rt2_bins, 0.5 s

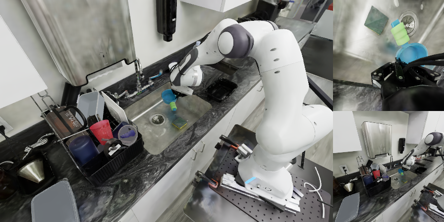R 603 -262 -32, 22 6 -97, 91 34 23, 4. Camera 123 495 782, 41 -54 -73, -80 -60 0

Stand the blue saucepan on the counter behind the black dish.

0 128 128 129 129 128 127 255
